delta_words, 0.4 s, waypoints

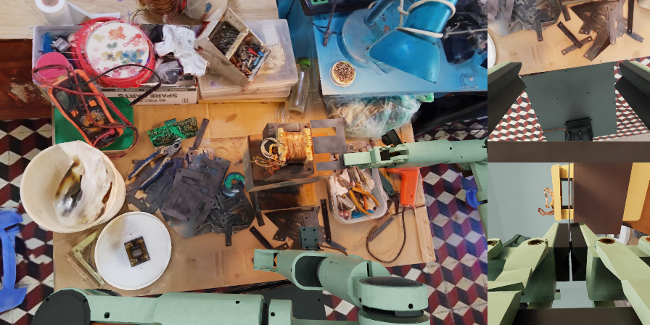R 311 643 123, -99 0 -10, 0 100 -1, 1. L 180 622 -62, 2 100 -1, 100 -2 -6, 73. Camera 907, 15 97 17, 99 -15 0

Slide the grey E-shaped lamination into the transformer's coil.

R left 15 down 1 near 2 tipaway 0 close 1 L left 14 down 14 away 8 ccw 5 open 2
